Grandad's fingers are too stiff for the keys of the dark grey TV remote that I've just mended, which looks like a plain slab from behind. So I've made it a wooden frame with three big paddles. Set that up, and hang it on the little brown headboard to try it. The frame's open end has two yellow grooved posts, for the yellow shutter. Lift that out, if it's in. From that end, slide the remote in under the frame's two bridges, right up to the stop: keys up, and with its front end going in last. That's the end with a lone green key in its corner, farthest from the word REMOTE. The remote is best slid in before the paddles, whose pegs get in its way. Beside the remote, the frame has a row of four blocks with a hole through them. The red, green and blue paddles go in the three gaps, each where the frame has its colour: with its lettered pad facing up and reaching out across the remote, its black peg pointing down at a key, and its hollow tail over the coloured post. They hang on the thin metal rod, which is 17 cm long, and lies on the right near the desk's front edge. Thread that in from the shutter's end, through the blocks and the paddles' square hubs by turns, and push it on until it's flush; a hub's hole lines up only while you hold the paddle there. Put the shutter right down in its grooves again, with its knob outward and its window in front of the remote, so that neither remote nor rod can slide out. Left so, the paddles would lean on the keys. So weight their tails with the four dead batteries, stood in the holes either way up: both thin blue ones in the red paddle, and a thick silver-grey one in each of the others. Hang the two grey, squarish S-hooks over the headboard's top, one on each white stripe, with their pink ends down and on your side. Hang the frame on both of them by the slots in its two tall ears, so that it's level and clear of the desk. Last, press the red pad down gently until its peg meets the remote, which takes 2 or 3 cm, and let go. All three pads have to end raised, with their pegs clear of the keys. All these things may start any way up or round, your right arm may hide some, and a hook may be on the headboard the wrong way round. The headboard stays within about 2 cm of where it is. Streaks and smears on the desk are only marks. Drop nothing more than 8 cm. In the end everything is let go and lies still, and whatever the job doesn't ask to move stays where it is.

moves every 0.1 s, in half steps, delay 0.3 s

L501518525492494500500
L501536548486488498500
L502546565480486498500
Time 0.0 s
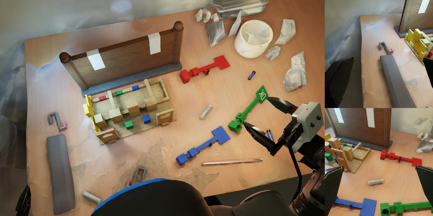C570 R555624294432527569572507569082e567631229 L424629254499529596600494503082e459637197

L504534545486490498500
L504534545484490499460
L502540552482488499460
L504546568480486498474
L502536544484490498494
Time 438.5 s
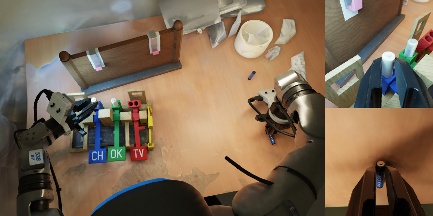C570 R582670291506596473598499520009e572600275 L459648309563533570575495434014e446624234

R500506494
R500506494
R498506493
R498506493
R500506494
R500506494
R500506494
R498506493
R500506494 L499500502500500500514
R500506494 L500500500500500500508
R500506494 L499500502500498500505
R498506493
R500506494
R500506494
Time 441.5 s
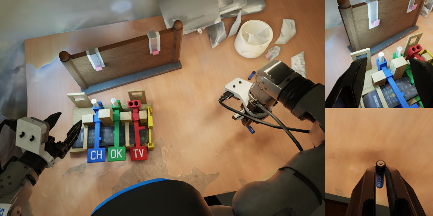C570 R561658295504599487581504558009e574591274 L453626291530537588595497469050e439621210

R446480516517482515491 L525558507495476503500
R435478515517478519491 L537574510495474503500
R452482514513486514491 L521550508496480505500
R452482514514486516491 L523550508499480504500
R448480514517486519491 L528560510499478504500
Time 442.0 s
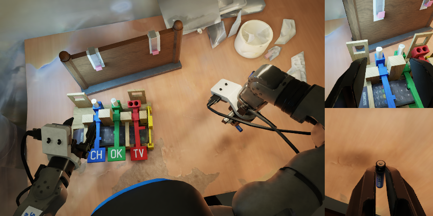C570 R551656296497600495571506570009e574590274 L459634291513538592599496487050e444629210

R435476515521482523491 L538574513497474503500
R453480512514488516491 L524556509496482505500
R442478515519486522491 L512530501497492503500
R424474518525484528491 L501512496
R437476515521488523491 L503508497
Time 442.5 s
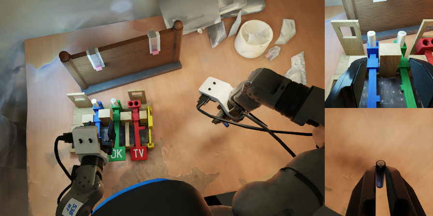C570 R541653299485599505562506579009e575589273 L466647294496539592600498506050e454637212

R435474517524490526491 L503506497
R425472516526490532491 L503506497
R410466518532490540491 L503506497
R406462523534492541491 L503506497
R406462523536496541491 L503506497
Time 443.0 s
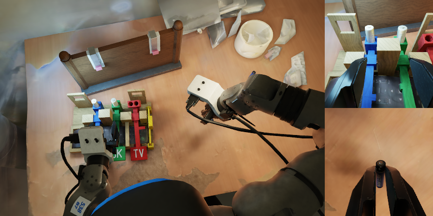C570 R530651301470594516555504583009e575590273 L466648294494539592600499507050e456638212

R408460524534498541491 L503506497
R412460523534502541491 L504504499
R414458523534506543491
R419458523534510543491
R421456523534512541491
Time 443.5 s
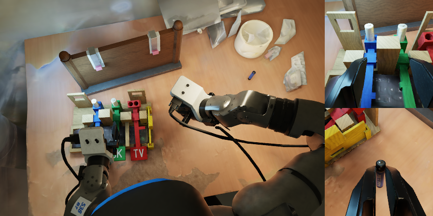C570 R510646304443575534552501585009e574597273 L466648294494540592600499506050e456638212

R449464517523508527491
R457470513520508524491
R460472516520510524491
R455472512520510526491
R472476511514506516491
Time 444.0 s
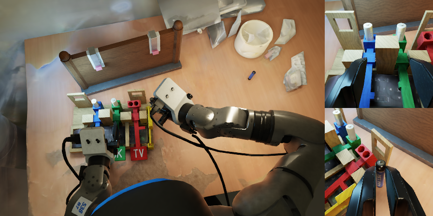C570 R496642307431553549558500582009e570607274 L467648294494540591600499506050e456638212

R476478510513506514491
R477478508511506513491
R473476507512504516491
R479478507511504513491
R482478505509502511491
